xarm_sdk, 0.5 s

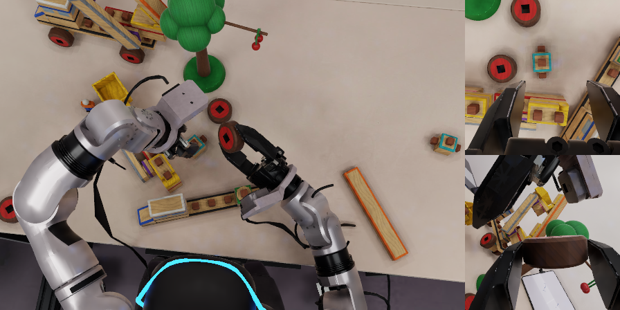R 304 -12 193, 53 81 26, 26 -45 86, 52. L 314 72 153, 26 -31 -92, -71 -70 4, 53. Camera 75 -31 917, 27 2 -96, 9 -100 0
right.set_servo_cartesian([303.7, -11.5, 193.1, 73.0, -26.2, 154.6])
right.set_gripper_position(507)
left.set_servo_cartesian([314.1, 71.6, 153.1, 177.7, -23.4, -44.5])
left.set_gripper_position(525)

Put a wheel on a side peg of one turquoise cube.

right.set_servo_cartesian([303.7, -11.4, 193.0, 73.0, -26.1, 154.6])
right.set_gripper_position(112)
left.set_servo_cartesian([319.7, 76.1, 94.4, 179.5, -17.6, -43.8])
left.set_gripper_position(521)
